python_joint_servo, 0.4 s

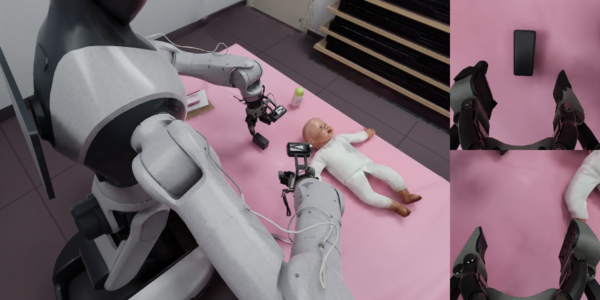R joints -55 2 28 -114 -29 -19 7, 363 -285 169, 47 57 -67, 78 -63 1, 90. L joints 33 -80 -28 -67 47 -35 -65, 454 -24 95, 7 -35 -94, -99 -15 -2, 71. Camera -83 -490 900, 36 47 -81, 79 -61 0
right.servo_j([-0.955, 0.033, 0.485, -1.982, -0.505, -0.337, 0.129])
right.gripper.move(0.090)
left.servo_j([0.568, -1.400, -0.489, -1.170, 0.821, -0.602, -1.132])
left.gripper.move(0.071)

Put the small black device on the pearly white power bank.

left.servo_j([0.533, -1.454, -0.478, -1.084, 0.818, -0.658, -1.117])
left.gripper.move(0.070)
